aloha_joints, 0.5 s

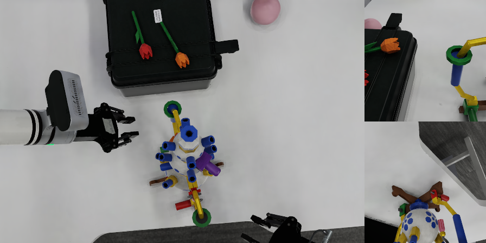R joints -38 94 -120 -116 82 40 102, 182 -97 188, 44 69 -58, -83 56 4, 30. L joints -42 -93 130 37 -124 -56 103, 390 121 120, 15 -69 -71, -98 -22 0, 25. Camera 160 27 977, 27 -1 -96, -5 -100 0
[-0.729, -1.619, 2.264, 0.638, -2.156, -0.973, 1.790, 0.41, -0.657, 1.635, -2.087, -2.020, 1.437, 0.703, 1.775, 0.49]

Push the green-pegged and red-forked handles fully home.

[-0.729, -1.619, 2.264, 0.638, -2.156, -0.973, 1.790, 0.40, -0.680, 1.789, -2.195, -1.882, 1.497, 0.637, 1.491, 0.48]
